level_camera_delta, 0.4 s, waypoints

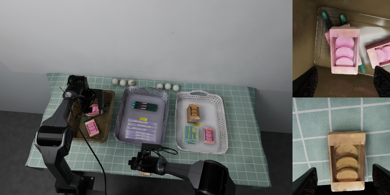R 8 934 148, 1 100 9, 99 0 -10, 70. L -276 855 433, 0 100 8, 11 8 -99, 71. Camera 980, 1 87 49, 100 -2 0

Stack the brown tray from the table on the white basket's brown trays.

R503527505500501499501 L500500500500500500501
